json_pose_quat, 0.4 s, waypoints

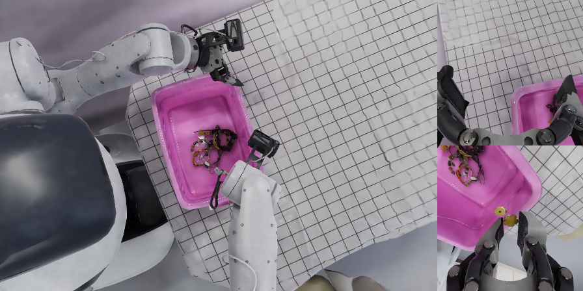R 383 -63 231, 7 8 -99, 69 -73 -1, 19. L 459 242 245, 80 -12 -59, -15 -99 0, 121. Camera 294 -64 1237, 5 11 -99, 96 -29 2
{"right": {"position": [0.383, -0.063, 0.231], "rotation": [0.022, -0.928, -0.369, -0.047], "gripper": 0.019}, "left": {"position": [0.459, 0.242, 0.245], "rotation": [0.033, 0.888, -0.067, 0.453], "gripper": 0.121}}

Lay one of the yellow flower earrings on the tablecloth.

{"right": {"position": [0.461, -0.190, 0.217], "rotation": [0.019, -0.928, -0.370, -0.048], "gripper": 0.000}}
